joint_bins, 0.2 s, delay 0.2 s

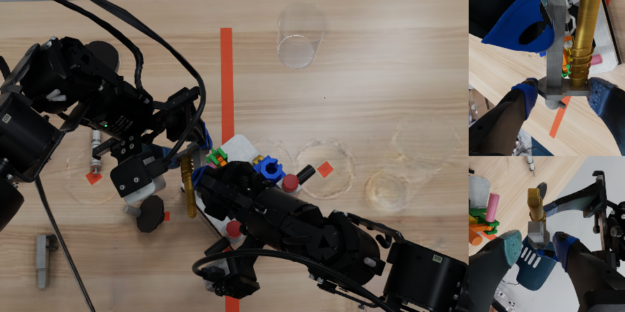R joints 40 42 -74 111 -50 31 -8, 294 23 200, 52 65 -56, 15 57 81, 30. L joints -66 -26 73 53 65 -27 -75, 337 40 181, -17 -59 -79, -22 80 -56, 43. Camera 129 -4 816, 30 -1 -95, -4 -100 0

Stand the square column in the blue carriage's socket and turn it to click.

124 122 131 122 123 128 130 79 128 128 128 128 128 128 128 0
